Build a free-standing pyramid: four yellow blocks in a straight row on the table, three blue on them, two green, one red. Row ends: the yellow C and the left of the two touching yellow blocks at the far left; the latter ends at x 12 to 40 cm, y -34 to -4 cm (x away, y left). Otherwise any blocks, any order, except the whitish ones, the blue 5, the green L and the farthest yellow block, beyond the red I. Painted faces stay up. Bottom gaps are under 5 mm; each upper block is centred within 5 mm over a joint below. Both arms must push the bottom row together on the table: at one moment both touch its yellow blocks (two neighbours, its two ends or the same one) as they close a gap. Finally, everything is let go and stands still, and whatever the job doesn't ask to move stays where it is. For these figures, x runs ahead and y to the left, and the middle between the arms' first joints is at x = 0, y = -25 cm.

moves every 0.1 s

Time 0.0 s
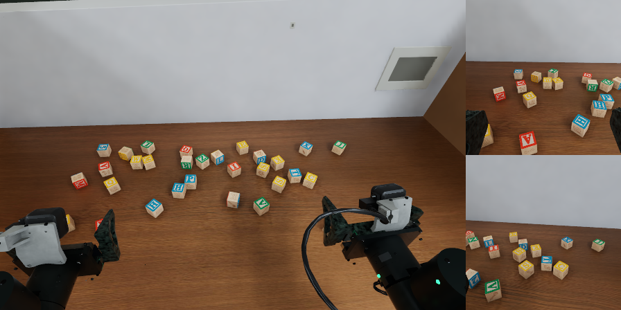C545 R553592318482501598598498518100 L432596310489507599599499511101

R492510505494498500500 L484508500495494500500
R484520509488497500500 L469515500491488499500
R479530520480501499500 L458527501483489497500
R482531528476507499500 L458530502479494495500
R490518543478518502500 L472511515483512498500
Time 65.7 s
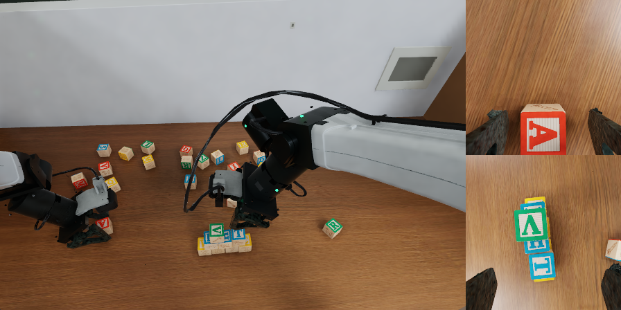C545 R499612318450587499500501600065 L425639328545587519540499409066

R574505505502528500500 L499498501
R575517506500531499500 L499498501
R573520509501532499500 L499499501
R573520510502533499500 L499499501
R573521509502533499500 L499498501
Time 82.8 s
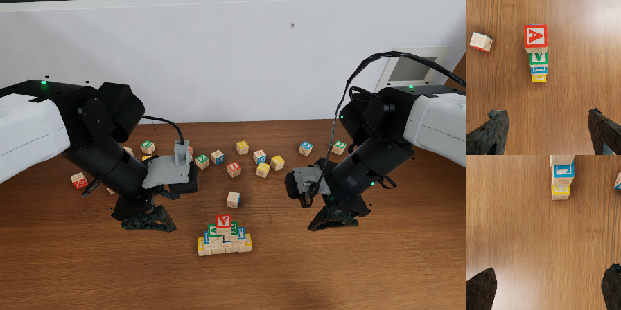C545 R533605313452587493491503600065 L475597311548587503506500400065

hold
hold
hold
hold
hold
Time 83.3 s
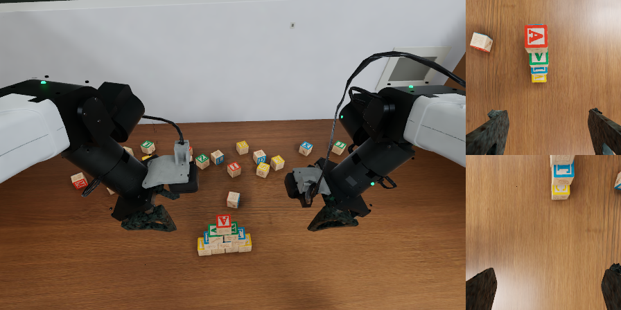C545 R533605313452587493491503600065 L475597311549587503506500400065

hold
hold
hold
hold
hold
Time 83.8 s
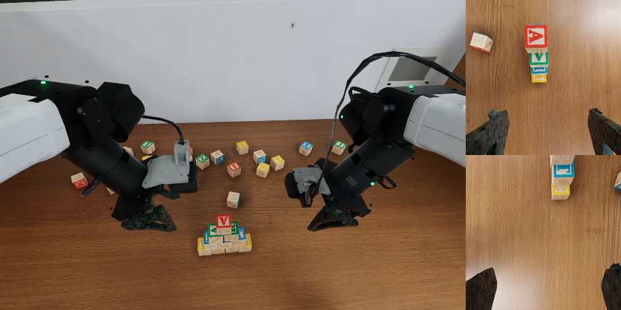C545 R533605313452587493491503600065 L475597311549587503506500400065

done
